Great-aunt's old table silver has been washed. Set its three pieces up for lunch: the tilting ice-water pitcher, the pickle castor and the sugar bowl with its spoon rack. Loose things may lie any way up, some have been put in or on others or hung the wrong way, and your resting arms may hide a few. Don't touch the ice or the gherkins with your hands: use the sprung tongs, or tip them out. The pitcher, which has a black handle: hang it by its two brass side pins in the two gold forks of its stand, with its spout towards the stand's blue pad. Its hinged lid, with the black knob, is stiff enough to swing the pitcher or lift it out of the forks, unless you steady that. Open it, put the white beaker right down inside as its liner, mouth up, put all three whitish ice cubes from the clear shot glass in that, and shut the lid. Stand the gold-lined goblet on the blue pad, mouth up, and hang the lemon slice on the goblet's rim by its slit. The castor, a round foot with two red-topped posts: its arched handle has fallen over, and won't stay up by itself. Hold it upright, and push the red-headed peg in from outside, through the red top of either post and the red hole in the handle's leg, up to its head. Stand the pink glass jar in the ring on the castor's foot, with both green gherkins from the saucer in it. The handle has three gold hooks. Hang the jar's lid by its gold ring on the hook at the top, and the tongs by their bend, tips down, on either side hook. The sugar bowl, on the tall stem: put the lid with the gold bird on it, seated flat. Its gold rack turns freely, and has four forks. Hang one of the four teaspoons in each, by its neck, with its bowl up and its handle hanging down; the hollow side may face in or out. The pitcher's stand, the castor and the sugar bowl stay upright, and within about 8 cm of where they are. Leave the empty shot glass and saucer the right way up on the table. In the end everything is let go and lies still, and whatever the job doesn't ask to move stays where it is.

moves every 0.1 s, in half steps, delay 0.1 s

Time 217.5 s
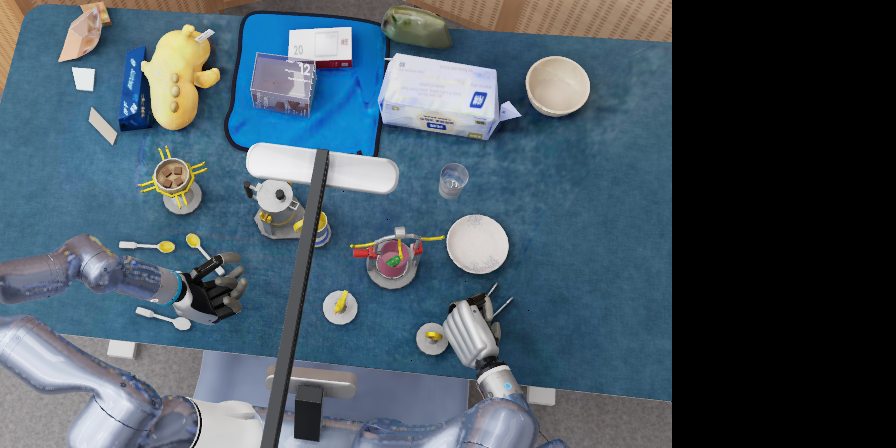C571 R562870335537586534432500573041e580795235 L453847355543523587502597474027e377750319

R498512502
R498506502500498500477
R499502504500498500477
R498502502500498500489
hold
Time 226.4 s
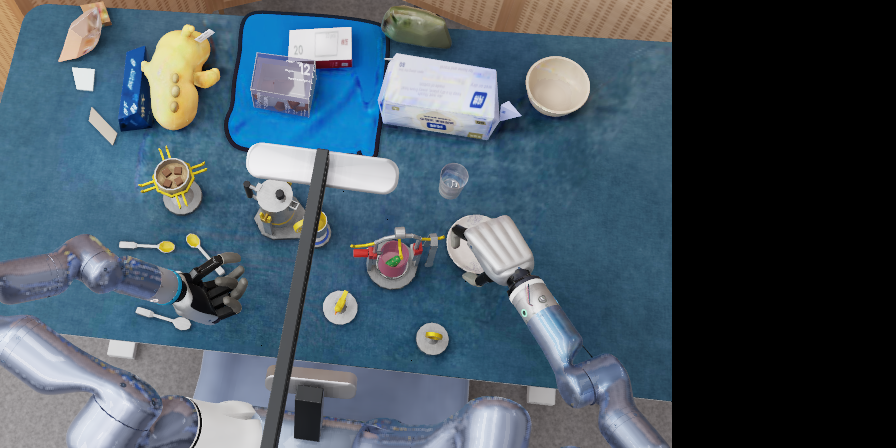C571 R548832350446584496464481591043e602767253 L453847355543523587502597474028e377750319

R489522461519476477500
R489528463519476477500
R488532465520476479500
R488536467520476479500
R486538470520474479500
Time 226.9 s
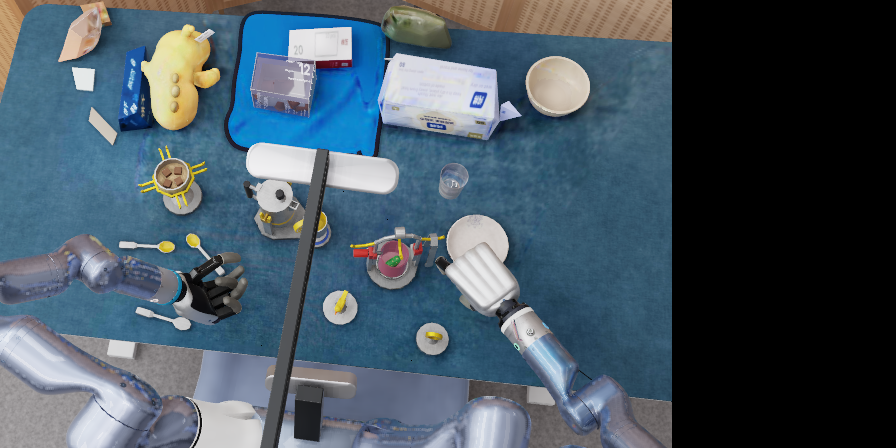C571 R545838341464593503441475577043e602765254 L453847355543523587502597474028e377750319

R486538470520474479500
R486536471519474477500
R486534471517474478500
R487530473518474480500
R489530473518474480500
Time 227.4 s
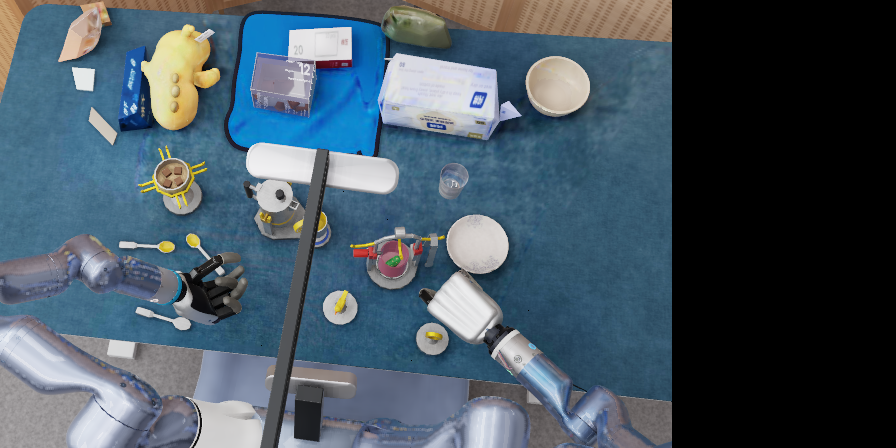C571 R542846334481597514421477556043e602769256 L453847355543523587502597474028e377750319

R491526475515474478500
R491522477515472478500
R492516481513472478500
R496514480513472478500
R496518482513472478500
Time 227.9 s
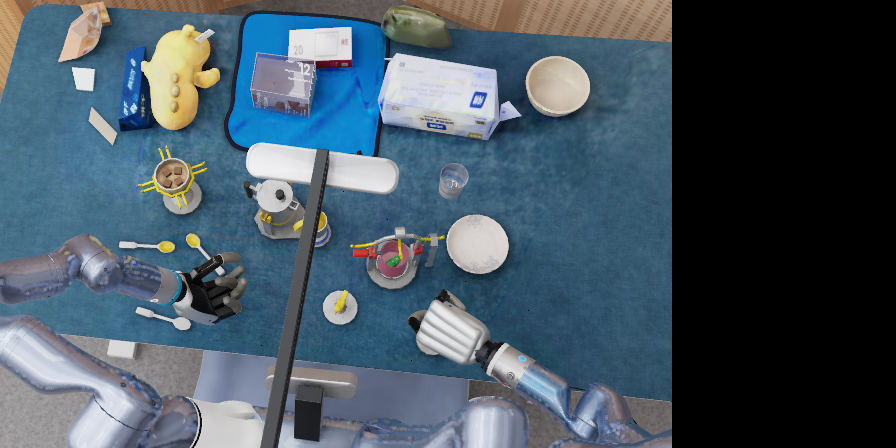C571 R540851329495597525406487533043e603770259 L453847355543523587502597474028e377750319

R498522484510476481500
R499514490504486487500
R501514492503490492500
R499516492503492494500
R499518492503492494500
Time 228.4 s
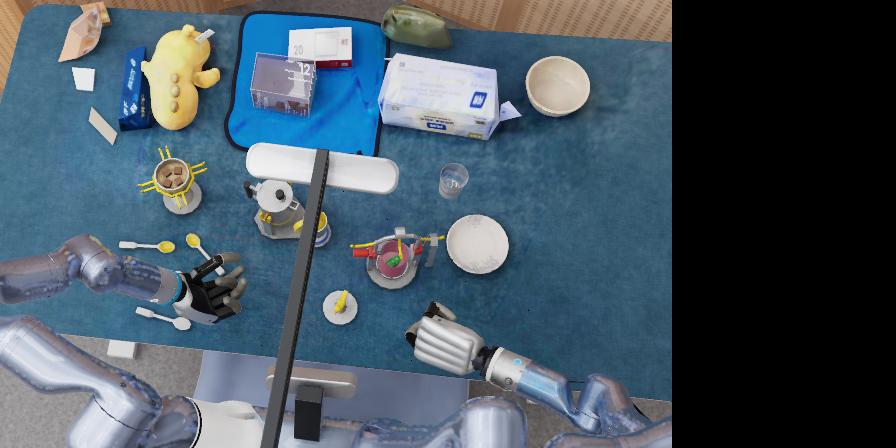C571 R539854327503595532402497517043e603770263 L453847355543523587502597474028e377750319

R497516494503494496500
R498516496501496496500
R498514496
R499508496
R499504496
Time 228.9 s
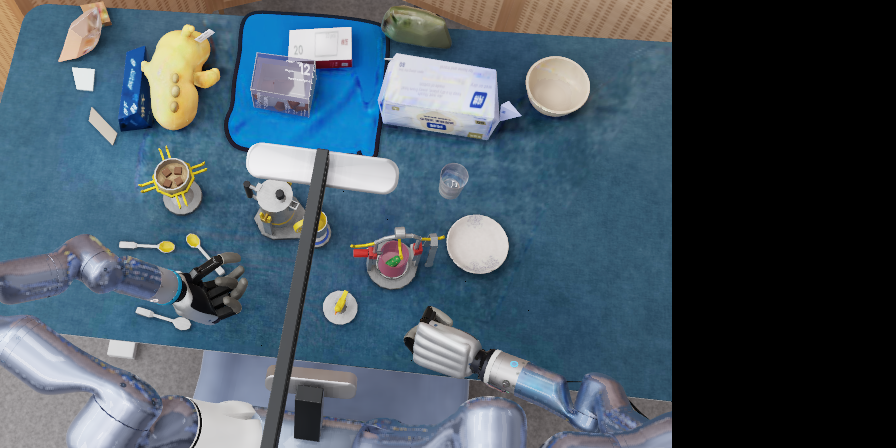C571 R539857326504594533401500514043e603771264 L453847355543523587502597474028e377750319

R499504496
R499504496
R499502496
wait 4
R500510500500498500500
R500518502
R498520502
R496518501
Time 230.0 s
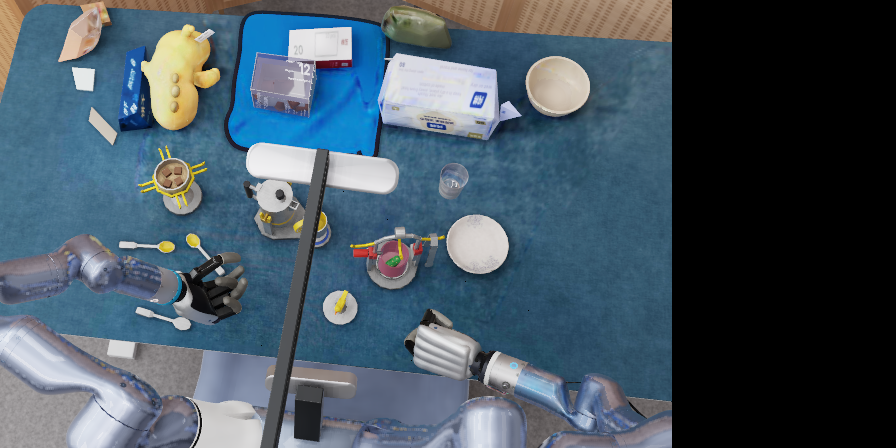C571 R539860326505594533401500513043e602773265 L453847355543523587502597474028e377750319

R496516501
R498514502
R498510502
R496510501
R496510501
